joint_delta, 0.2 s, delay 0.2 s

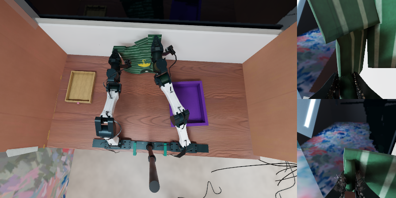R joints 28 136 142 12 20 83, 618 2 478, 95 11 30, 29 3 -96, 11. L joints -3 106 81 33 -4 88, 578 250 389, 99 5 16, 16 -1 -99, 14. Camera 73 19 1164, 26 1 -97, 4 -100 0

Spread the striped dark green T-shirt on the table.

R492519526501487487489 L497505519511509510486
